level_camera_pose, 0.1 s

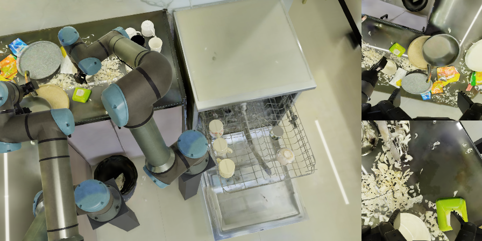R -420 1392 765, 0 100 0, -38 0 -93, 77. L -552 1061 512, -22 88 43, -89 0 -46, 88. Camera 1489, 0 93 36, 100 0 0
R395848441500600500462500407077 L362765378478588543411500454088

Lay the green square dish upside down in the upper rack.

R384851431500600500475500403076
